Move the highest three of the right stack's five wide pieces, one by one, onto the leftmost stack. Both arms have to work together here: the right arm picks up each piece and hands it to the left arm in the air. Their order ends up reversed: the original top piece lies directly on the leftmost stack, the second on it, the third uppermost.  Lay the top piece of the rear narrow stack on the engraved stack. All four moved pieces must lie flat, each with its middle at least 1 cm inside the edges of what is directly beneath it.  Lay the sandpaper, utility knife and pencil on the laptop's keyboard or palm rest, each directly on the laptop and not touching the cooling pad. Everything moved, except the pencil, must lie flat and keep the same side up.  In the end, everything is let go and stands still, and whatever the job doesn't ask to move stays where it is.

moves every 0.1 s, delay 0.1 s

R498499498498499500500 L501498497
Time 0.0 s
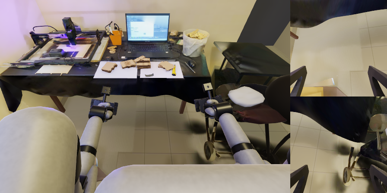C546 R583655387511564576597477505089e576604267 L443658383488566574598522497089e454605266

R498497496496498499500 L504496494501501498500
R494494492491494500500 L506492488502502496500
R491494488487492500500 L506491481501503495500
R493489488487492499500 L507490477501503495500
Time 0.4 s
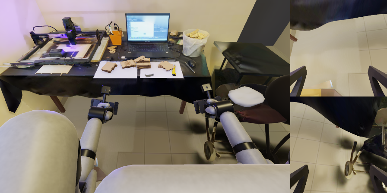C546 R581656382508572569597479512089e578603267 L445654381491563577598519496089e454606262

R492486489487491499500 L509489477502503495500
R491488488485491499500 L510489476502504495500
R492488487485492498500 L510490476502504495500
R492486488486492498500 L509490476502504495500
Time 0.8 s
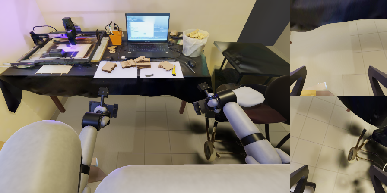C546 R576654375501586551595483527089e585598271 L448648373498560580599513493089e452608251

R492487488486492498500 L510489477502504495500
R493488488485493498500 L510489477502504496500
R493488488485494498500 L512488477502504495500
R495488489486495498500 L511489477502504495500
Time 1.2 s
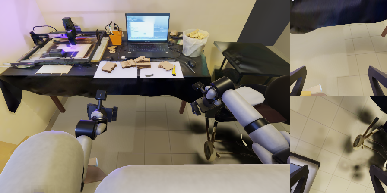C546 R570650367497596528590490542089e590589279 L452641363505555583599507489089e451609239

R496489491487496498500 L510491480501504496500
R498491494491497499500 L508494486501503497500
R499491496493497499500 L508494489501503497500
R500494495493498498500 L507494490501503498500
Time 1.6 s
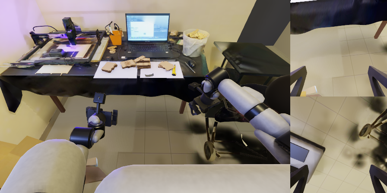C546 R568648363497599514588496548089e591582285 L454638357509553584599503487089e451609233

R500494496494499499500 L507494492501503498500
R499493498496499499500e503482510 L506495493501503498500
R498495498496498499500e502482510 L505495494502502498500
R504495502 L505497496
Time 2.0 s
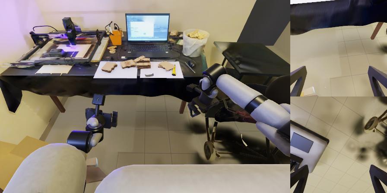C546 R566647359497600503587501550089e591576289 L455636354512551585599502485089e451609229

R504494503499499499500 L505498496e491496496
R502495499497499499500 L506495495501502498500e489495496
R502496499497499499500 L504494496
R502496502 L503498497
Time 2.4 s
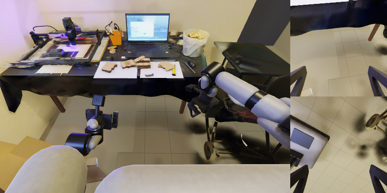C546 R566646359498600500586502551089e591573291 L457635353514550586599500484089e449608227

R502497503 L502500499
R502498502
R502498502
R501498502
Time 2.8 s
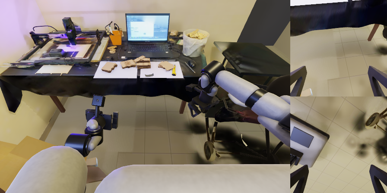C546 R566646359499600499586502552089e591572292 L457634352515550586599500483089e449607226

hold
hold
B505501500
B510502500
B514502500
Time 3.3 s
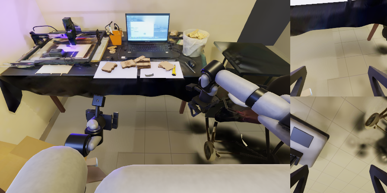C546 R566645359499600499586501552089e591571293 L457635353515550585599500483089e449607227

B517503500
B518504500
B519504500
B519504500
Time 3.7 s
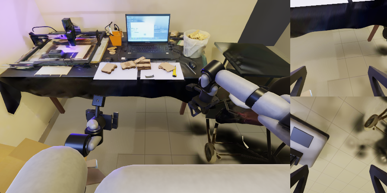C546 R564643358499600499585501552089e588569291 L455633350515550586599500483089e447605225

B519504500
B519504501
B519504501
B519504500
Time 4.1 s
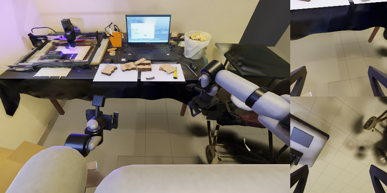C546 R569644360499600499585501552089e593570293 L460634353515550586599500483089e452606227

B518504500
B518504500
B518504500
B519504500
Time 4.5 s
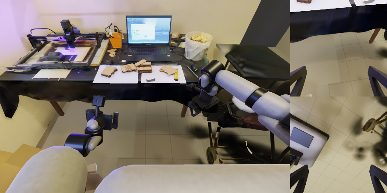C545 R570642362499600499586501552089e595568295 L461631355515550585599500483089e453604229

B519504500
B519504500
B519504501
B519504501
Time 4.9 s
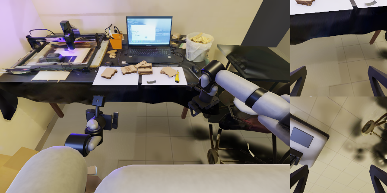C546 R566642361499600499586501552089e591568294 L457632354515550586599500483089e449605228

B519504500
B518504500
B518504500
B518504500
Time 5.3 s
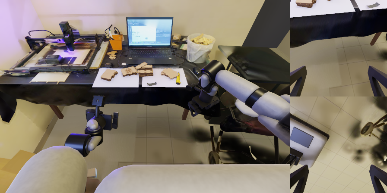C546 R566641357499600499586501551089e590567290 L457631351516550585598500482089e447603225

B519504500
B519504500
B519504501
B519504501
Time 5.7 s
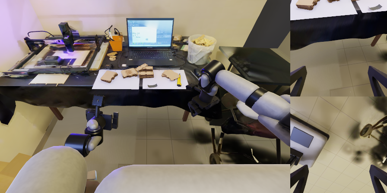C546 R568642357499600499586501551089e592568290 L459631351516550585598500482089e449604225

B519504500
B519504500
B518504500
B518504500
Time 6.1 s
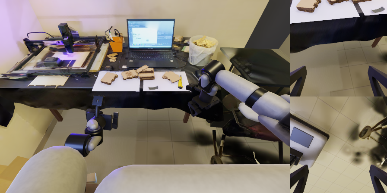C546 R568644359499600499586501552089e592570292 L458633352515550586599500483089e450606226

B518504500
B519504501
B519504500
B519505500
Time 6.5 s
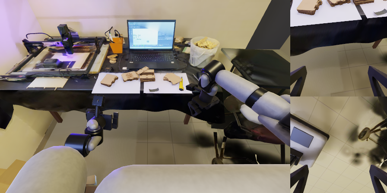C546 R568644361499600499586501552089e593570295 L459633354515550586599500483089e451606228

B519505501
B519504500
B519504500
B519504500
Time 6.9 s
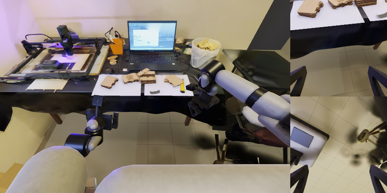C545 R565643363499600499585501552089e589569296 L455632355515550586599500483089e448605229

B518504500
B518504501
B518504501
B519504500
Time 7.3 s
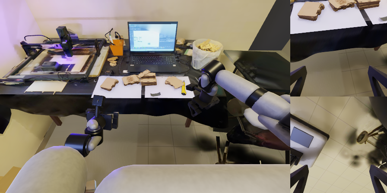C546 R568642359499600499586501551089e592568292 L459632353516550585598500482089e449605227

B519504500
B519504500
B519504500
B519504501
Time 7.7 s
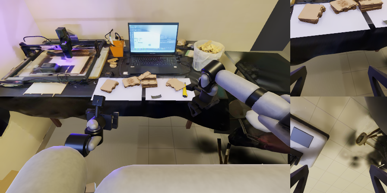C546 R566642361499600499586501552089e591568294 L457632354515550585598500483089e449604228

B519504501
B518504500
B518504500
B518504500
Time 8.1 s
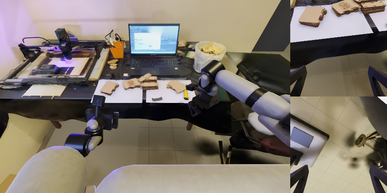C546 R564643367499600499585501552089e589569301 L455633360515550586599500483089e447605234

B519504500
B519504501
B519504501
B519504500
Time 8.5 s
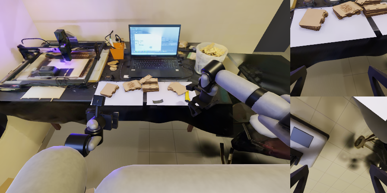C546 R568643359499600499586501552089e592569292 L459632352515550585599500483089e450605227

B519504500
B519504500
B518504500
B518504500
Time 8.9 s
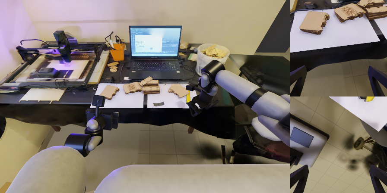C547 R567645360499600499585501552089e592571293 L458634352515550586599500483089e450607226

B518504500
B519504501
B519505501
B519505500
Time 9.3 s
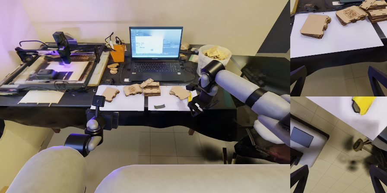C546 R567643363499600499585501552089e592569296 L458632355514550586599500484089e450605229

B519504500
B519504500
B519504501
B519504501
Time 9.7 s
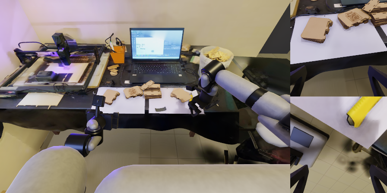C545 R570640361499600499586501552089e594566294 L461629354515550586599500483089e452602228

B518504500
B518504500
B518504500
B519504500
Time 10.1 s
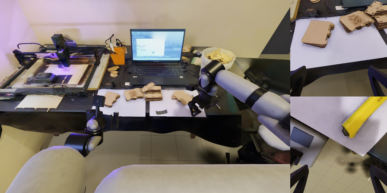C546 R561643360499600499586501552089e586569293 L452632353515550586599500483089e444605227

B519504500
B519504500
B519504501
B519504501
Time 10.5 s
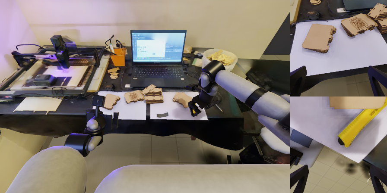C546 R565646363499600499586501551089e589572296 L455636356515550585598500482089e447608231

B519504500
B518504500
B518504500
B518504500
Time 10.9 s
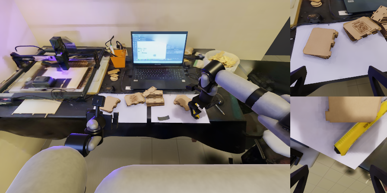C546 R570643361499600499585501552089e595569294 L461633353515550586599500483089e453605228

B519504501
B519504501
B519504500
B519504500
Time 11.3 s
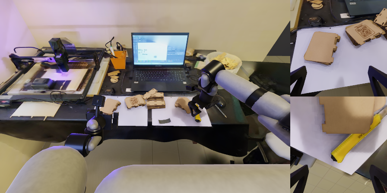C545 R564643361499600499586501550089e588569293 L455633356516550585598500481089e445605230

B519504500
B519504500
B519504500
B518504500
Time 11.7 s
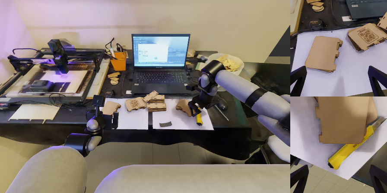C546 R567643360499600499586501552089e591569293 L457632353515550585598500483089e449605227

B518505501
B513504500
B509503500
hold
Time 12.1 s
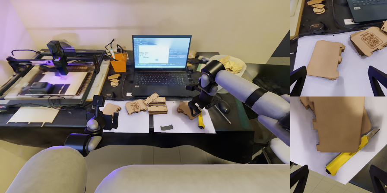C546 R566642360499600499585501553089e591568293 L457631352514550586599500484089e450604226

hold
hold
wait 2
R499506501
R497512502501500499500
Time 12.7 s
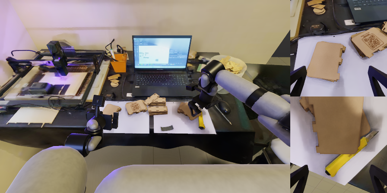C546 R566644357499600499586501551089e589570290 L456633350515550585598500482089e447606225

R496515503
R491515503
R495510501
R496508501501500499500
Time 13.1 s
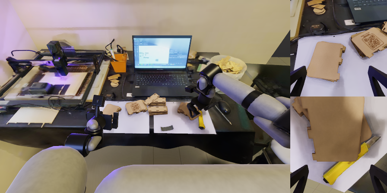C546 R565648358499600499586501551089e587572291 L456633350515550585598500482089e447606225

R496508502
R495510501e496496504
R496509502501500499500e497494505
R497506503
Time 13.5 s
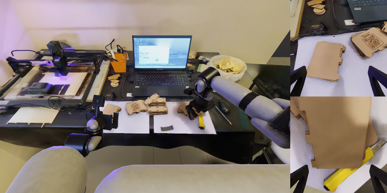C546 R564653357501600499586500550089e586572291 L456633350515550585598500482089e447606225

R497501505
R495501503
R496502502
R496502501
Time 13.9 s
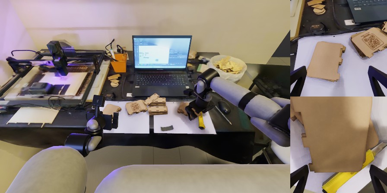C546 R565654358501600500587499550089e585571292 L456633350515550585598500482089e447606225

R496501501e499495503
R496500501e499495503
R498498502
R498499502
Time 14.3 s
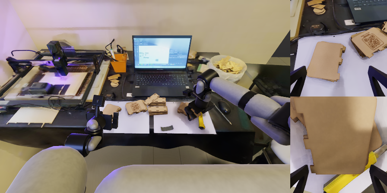C546 R564654358501600500586499550089e585570292 L456633350515550585598500482089e447606225

R498499502
hold
hold
hold
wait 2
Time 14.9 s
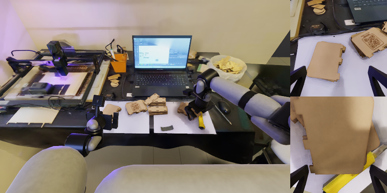C546 R564654359501600501586499550089e585570292 L456633350515550585598500482089e447606225

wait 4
R499500500500500500476
R499500499500500500476
R499500499500500500488
R499501498500500500494
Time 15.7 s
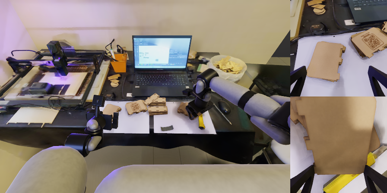C546 R564654359502600501586498550071e585570293 L456633350515550585598500482089e447606225

R500501498500500500494
R500500499500500500494
R501502498500500500504
R500502499
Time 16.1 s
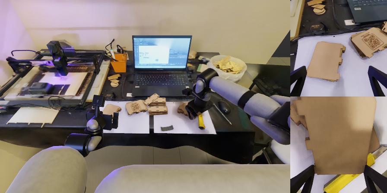C546 R563654359501600502586498551071e585570293 L456633350515550585598500482089e447606225

hold
hold
hold
R500495500 L504498500500503500500
R500491500 L507496501499506500500
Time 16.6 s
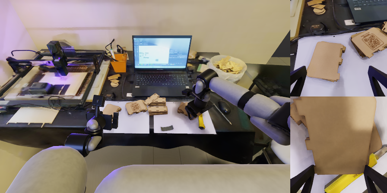C546 R563654359501600501586498551071e585570292 L456633350516550585598500482089e447606225

R495485501501495501500 L515493502498511501500
R493480502502491501500 L520490504498514501500
R486479503503486503500e512472503 L524487505498517501500
R482480506505482504500e511468504 L525488504497518501500e470484520
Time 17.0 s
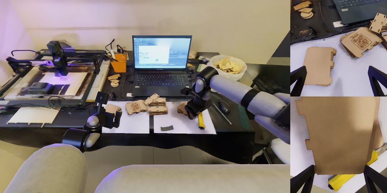C546 R560650357500600502581499559071e587567292 L462630351528551581594501467089e441603228

R483480506505481504500 L527488504497518502500e469482523
R484480507504482504500 L525489504497518503500
R485481507504482504500 L524489503497518502500
R483481506504481504500 L522490503497517502500
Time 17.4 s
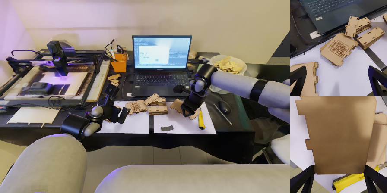C546 R551644358491599506563501578071e591557293 L473624353547554570583501444089e430597237

R483481505504481504500 L522491504497517502500
R482481505503481504500 L522491504497517503500e481477531
R483482505503481504500 L520489506498517503500e482475532
R482482504503481504500 L521487506499518503500
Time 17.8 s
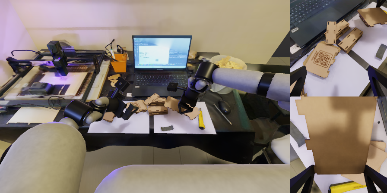C546 R542637359481598507536500593071e592549293 L485620354563558551563500422089e423589249

R483482503502481504500 L521487507499517503500
R483483503501481505500 L521487507500517504500
R484483503501482504500 L519487508500516503500
R486486502501484503500 L517487507500514503500
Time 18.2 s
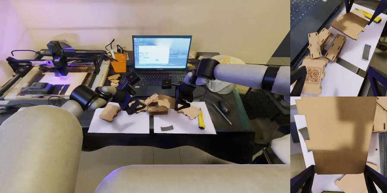C546 R533631360472596503510500599071e592545294 L495616355572562532541500409089e421582260

R491490502500488502500 L512490506501510502500
R492492501500490502500 L511492505501508501500
R492493501500491501500 L510496504500507501500e502490515
R491492502500492501500 L510496503500507501500e502491514
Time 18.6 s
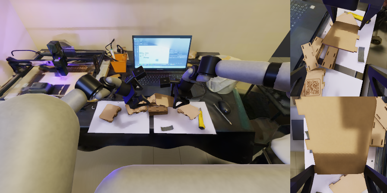C546 R530628360468595498496500600071e592543294 L500613356574563523529500404089e421578267

R493492502500493501500 L507494504500506501500
R494493502500494501500 L506496504500505501500
R496495502500496500500 L504499502500503501500
R495494503501496501500 L504499502501503501500
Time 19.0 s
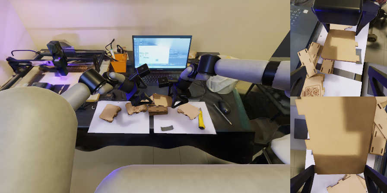C546 R529627359467594495490501599071e591543294 L502611357575564518522500403089e422576271

R494492503501494501500 L506498502500504501500
R495493503500495501500 L506498502500504501500
R497494503500497500500 L503499503
R498495503 L500501502
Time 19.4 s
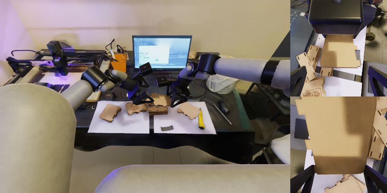C546 R527626360465594493485501599071e591543295 L504609357575564515518501402089e423575273

R499496502 L500503500
R499496502 L500502500
R499496502 L500502500
R499496502
R499497502
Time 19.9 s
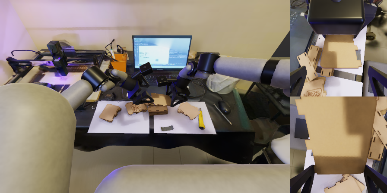C546 R527626360466594493484501599071e590543295 L504610357575565514518501402089e423575273

hold
hold
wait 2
L504506500
L508512499
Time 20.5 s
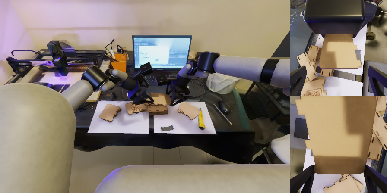C546 R526625360466594493483501599071e590543295 L505610357575565514517501402089e423575273

L507510499
L506506501
L506507502
L507507501
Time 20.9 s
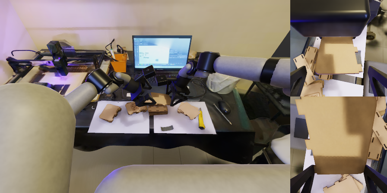C546 R526625360466594493483501599071e590543295 L508614357575565513517501401089e425577274

L505504502
L504504502
L505505502
L504505502
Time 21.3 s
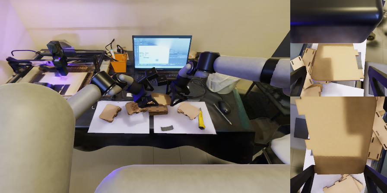C546 R526625360466594493483501599071e590543295 L510616357575565513517501401089e427578275

L503503502
L502502502
hold
hold
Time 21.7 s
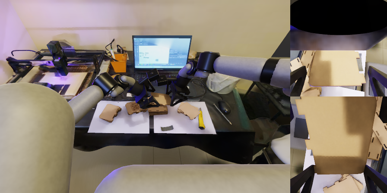C546 R526625360466594493483501599071e590543295 L511617357575565513517500401089e428579275

hold
hold
hold
hold
L500500500500500500476
